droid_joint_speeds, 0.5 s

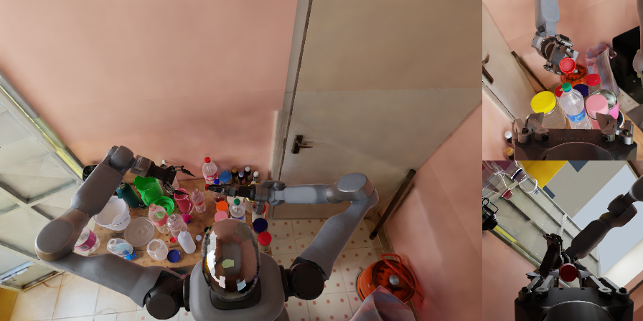R joints -137 -46 76 109 -42 -19 57, 397 83 411, 7 95 29, -70 -16 69, 28. L joints 108 31 -73 -88 -70 -20 77, 432 161 379, -14 -79 -59, -89 36 -27, 79. Camera -157 -23 1407, 56 -3 -83, -9 -100 -2

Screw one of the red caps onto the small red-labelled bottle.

[0.53, 0.05, -0.17, 0.09, -0.37, 0.15, -0.37, 0.88, 0.22, 0.11, 0.08, 0.23, 0.03, -0.04, -0.02, 0.23]
